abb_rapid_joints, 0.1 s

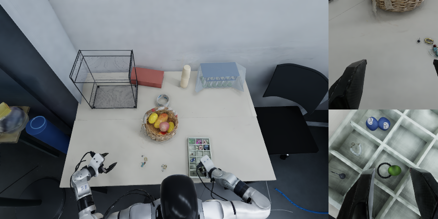R joints -1 -89 18 -37 82 31 -12, 210 -177 34, 47 28 -83, 50 -87 -1, 33. L joints 12 75 30 13 -48 12 -71, 249 304 144, 61 -61 -50, -70 -71 1, 63. Camera 23 56 1056, 48 -3 -88, -4 -100 1
T_ROB_R: MoveAbsJ [-1.3,-88.5,18.5,-36.9,82.2,30.9,-12.4], vmax, fine, tool0;
T_ROB_R: g_MoveTo 32.7;
T_ROB_L: MoveAbsJ [12.4,75.3,29.7,13.4,-48.3,11.6,-70.7], vmax, fine, tool0;
T_ROB_L: g_MoveTo 63.1;

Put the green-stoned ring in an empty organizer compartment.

T_ROB_R: MoveAbsJ [-1.3,-88.5,18.4,-36.9,82.2,30.9,-12.4], vmax, fine, tool0;
T_ROB_R: g_MoveTo 39.9;
T_ROB_L: g_MoveTo 63.9;
